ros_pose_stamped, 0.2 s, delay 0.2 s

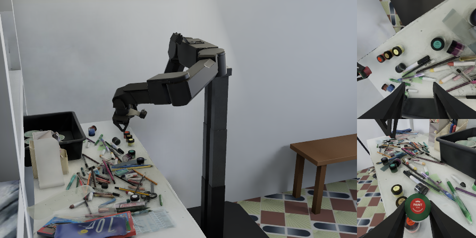R 472 -76 101, 45 84 -31, 87 -49 -9, 33. L 514 164 150, -12 -38 -91, 44 80 -40, 41. Base. Camera 839 1851 806, -31 -89 -34, -95 32 0
right_pose: {position: {x: 0.4718, y: -0.0757, z: 0.1006}, orientation: {x: -0.712, y: -0.384, z: -0.489, w: 0.327}}
right_gripper: {position: 0.0326}
left_pose: {position: {x: 0.5142, y: 0.1643, z: 0.1499}, orientation: {x: -0.236, y: -0.950, z: 0.206, w: 0.013}}
left_gripper: {position: 0.0410}
base: {forward: 0.0000, left: 0.0000, turn_left: 0.000}

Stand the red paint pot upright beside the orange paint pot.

right_pose: {position: {x: 0.4601, y: -0.1053, z: 0.0705}, orientation: {x: -0.776, y: -0.369, z: -0.457, w: 0.230}}
right_gripper: {position: 0.0215}
left_pose: {position: {x: 0.5187, y: 0.1972, z: 0.1258}, orientation: {x: -0.312, y: -0.944, z: 0.106, w: -0.001}}
left_gripper: {position: 0.0420}
